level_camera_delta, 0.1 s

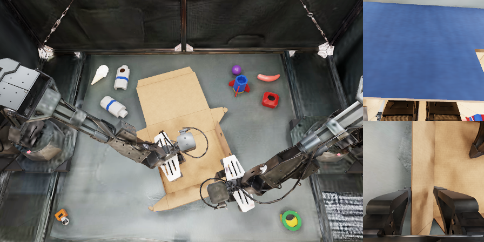R 102 777 151, -44 89 6, -31 -21 93, 32. L -13 811 246, 51 84 17, -35 2 94, 0. Camera 828, -2 90 43, 100 2 0

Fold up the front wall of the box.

R495486517494502499499 L486515495501500505501
